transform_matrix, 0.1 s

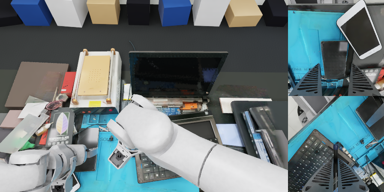R 560 -96 96, 13 -3 -99, 64 77 6, 10. L 546 126 44, 35 2 -94, -3 100 1, 90. Camera 393 -108 752, 48 1 -88, 1 -100 0
right matrix: -0.760 0.636 0.132 0.560 0.638 0.769 -0.031 -0.096 -0.122 0.061 -0.991 0.096; gripper: 0.010
left matrix: -0.938 -0.033 0.346 0.546 -0.029 0.999 0.017 0.126 -0.346 0.006 -0.938 0.044; gripper: 0.090

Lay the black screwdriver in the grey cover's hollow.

right matrix: -0.583 0.803 0.121 0.581 0.804 0.592 -0.054 -0.131 -0.115 0.066 -0.991 0.093; gripper: 0.000
left matrix: -0.936 -0.035 0.350 0.547 -0.032 0.999 0.014 0.125 -0.350 0.002 -0.937 0.040; gripper: 0.092
